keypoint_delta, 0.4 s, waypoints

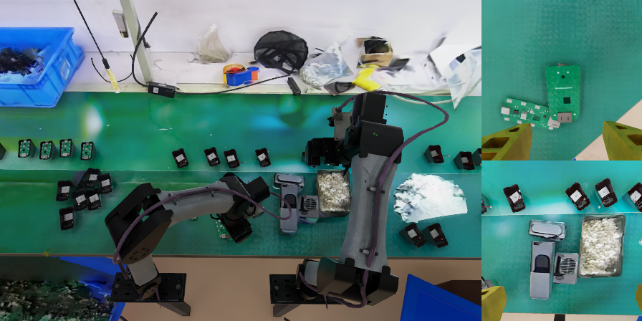R 241 606 407, -2 89 46, 100 2 1, 94. L -12 864 305, -1 100 -1, 58 -1 -81, 52. Camera 918, 1 84 54, 100 -1 0

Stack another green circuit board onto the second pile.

R500500500 L502536504504499497497499503
